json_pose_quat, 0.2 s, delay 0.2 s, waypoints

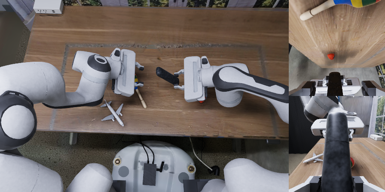R 476 -85 151, 5 94 -35, 100 -6 -2, 40. L 491 70 167, -2 -88 -47, 100 -3 1, 61. Camera 65 57 1065, 35 0 -94, -1 -100 0
{"right": {"position": [0.476, -0.085, 0.151], "rotation": [0.397, -0.602, -0.559, -0.410], "gripper": 0.040}, "left": {"position": [0.491, 0.070, 0.167], "rotation": [0.360, 0.618, 0.595, -0.367], "gripper": 0.061}}

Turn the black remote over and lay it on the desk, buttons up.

{"right": {"position": [0.452, -0.035, 0.179], "rotation": [0.514, -0.491, -0.475, -0.519], "gripper": 0.036}, "left": {"position": [0.448, 0.085, 0.208], "rotation": [0.478, 0.529, 0.514, -0.477]}}
